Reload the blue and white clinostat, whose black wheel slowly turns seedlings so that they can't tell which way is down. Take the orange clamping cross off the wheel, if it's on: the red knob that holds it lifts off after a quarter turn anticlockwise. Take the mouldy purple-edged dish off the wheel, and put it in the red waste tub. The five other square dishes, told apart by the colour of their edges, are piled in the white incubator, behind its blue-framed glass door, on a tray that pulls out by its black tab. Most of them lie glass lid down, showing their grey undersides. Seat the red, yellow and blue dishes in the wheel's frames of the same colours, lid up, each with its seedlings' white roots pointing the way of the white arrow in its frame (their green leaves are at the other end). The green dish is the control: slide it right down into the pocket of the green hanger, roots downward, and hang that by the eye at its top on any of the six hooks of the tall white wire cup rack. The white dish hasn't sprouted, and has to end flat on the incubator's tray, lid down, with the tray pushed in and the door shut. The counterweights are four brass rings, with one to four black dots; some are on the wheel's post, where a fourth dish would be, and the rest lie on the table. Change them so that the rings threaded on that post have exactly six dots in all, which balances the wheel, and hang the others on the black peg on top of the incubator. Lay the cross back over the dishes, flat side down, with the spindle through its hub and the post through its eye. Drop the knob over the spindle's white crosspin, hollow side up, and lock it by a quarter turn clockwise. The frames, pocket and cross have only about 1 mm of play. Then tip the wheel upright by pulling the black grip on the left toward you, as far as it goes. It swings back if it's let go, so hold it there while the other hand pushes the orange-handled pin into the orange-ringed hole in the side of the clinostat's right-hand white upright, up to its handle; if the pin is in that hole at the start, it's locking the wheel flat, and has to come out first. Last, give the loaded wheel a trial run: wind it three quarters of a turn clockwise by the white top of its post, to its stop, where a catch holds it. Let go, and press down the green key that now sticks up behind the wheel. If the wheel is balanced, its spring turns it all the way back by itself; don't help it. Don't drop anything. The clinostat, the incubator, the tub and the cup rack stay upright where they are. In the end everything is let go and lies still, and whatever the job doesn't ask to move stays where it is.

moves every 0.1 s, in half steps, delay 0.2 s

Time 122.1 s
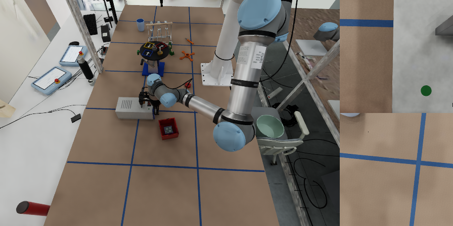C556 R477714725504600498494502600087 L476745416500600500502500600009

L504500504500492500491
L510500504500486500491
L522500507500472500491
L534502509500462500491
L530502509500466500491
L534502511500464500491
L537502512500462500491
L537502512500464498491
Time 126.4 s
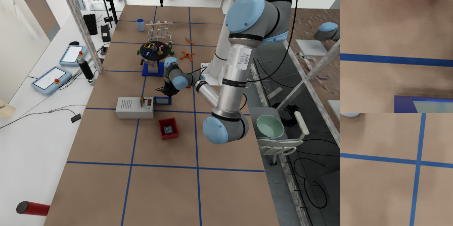C556 R477714725504600498494502600087 L498744452500600501400500495009

L491506532498460498491
L487506535498458500491
L485506535498456500491
L485506531498460500491
L485506529498464500491
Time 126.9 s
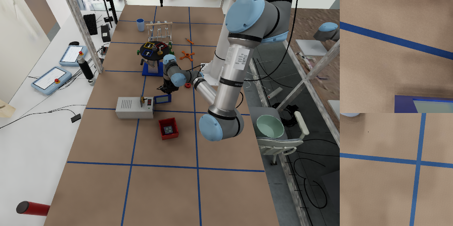C556 R477714725504600498494502600087 L497744457500600501403500474009

L483506527498468500491
L485504521498474500491
L487504517498478500491
L490504510498486500491
L494504504500492498491
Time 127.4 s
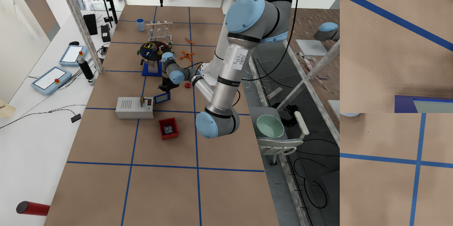C556 R477714725504600498494502600087 L494744462500600500409500458009

L496504502
L498504498
L498504498498498500521
L500502496498498500521
L500502496498500500521
